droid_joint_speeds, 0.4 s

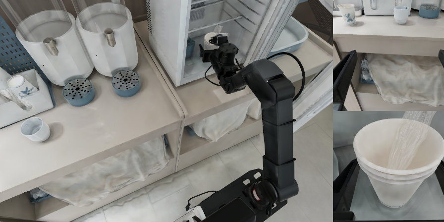R joints -10 132 -66 -57 -13 1, 564 -469 108, 91 -38 -13, -39 -92 0, 91. L joints 1 0 1 -1 -1 -2, 118 330 121, 100 2 2, 2 -100 1, 101. Camera 59 33 666, 47 -26 -84, -49 -87 0

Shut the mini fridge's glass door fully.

[0.05, -0.26, 0.54, -0.27, -0.04, 0.01, 0.09, 0.00, 0.00, 0.00, 0.00, 0.00, 0.00, 0.00]
